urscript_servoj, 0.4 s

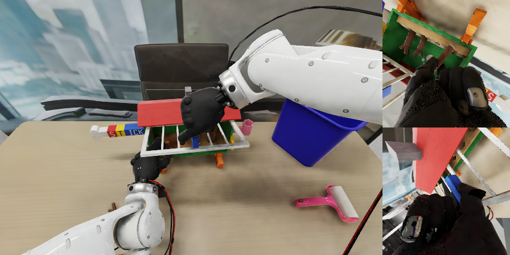R joints -1 -55 -5 -79 -83 -48 -36, 479 -10 259, 19 0 -98, 6 -100 1, 10, tips -14 -141 199, -12 -155 192, -21 -125 110, -6 -125 109, 8 -117 98. L joints 63 -58 -16 -88 -3 32 62, 517 73 140, 67 -68 -29, 74 65 17, 11, tips -6 134 202, 0 150 192, -19 123 108, -9 124 94, 8 116 92. Camera 166 -8 612, 69 1 -72, 1 -100 0
servoj([-0.0260, -0.9640, -0.0826, -1.3829, -1.4435, -0.8444, -0.6221]) # right
rq_move(229) # right
set_thumb([-0.014, -0.141, 0.199]) # right
set_index([-0.012, -0.155, 0.192]) # right
set_middle([-0.021, -0.125, 0.110]) # right
set_ring([-0.006, -0.125, 0.109]) # right
set_little([0.008, -0.117, 0.098]) # right
servoj([1.0973, -1.0105, -0.2871, -1.5372, -0.0562, 0.5519, 1.0812]) # left
rq_move(225) # left
set_thumb([-0.006, 0.134, 0.202]) # left
set_index([0.000, 0.150, 0.192]) # left
set_middle([-0.019, 0.123, 0.108]) # left
set_ring([-0.009, 0.124, 0.094]) # left
set_little([0.008, 0.116, 0.092]) # left

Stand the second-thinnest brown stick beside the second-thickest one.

rq_move(255) # right
set_index([-0.013, -0.155, 0.193]) # right
servoj([1.1503, -1.2705, -0.4098, -1.4577, -0.2008, 0.6308, 1.1982]) # left
rq_move(255) # left
